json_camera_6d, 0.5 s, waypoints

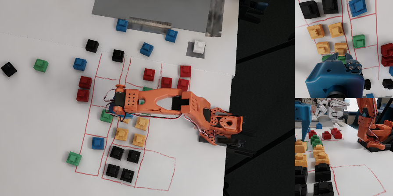R -71 42 868, -1 27 96, -92 -38 10, 15. Camera 896, 0 -29 -96
{"arm": {"position": [-0.071, 0.042, 0.868], "rotation": [-0.397, 0.884, -0.249, -0.918, -0.384, 0.101], "gripper": 0.015}}

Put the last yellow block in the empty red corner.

{"arm": {"position": [-0.072, 0.051, 0.882], "rotation": [-0.397, 0.884, -0.249, -0.918, -0.383, 0.102], "gripper": 0.000}}
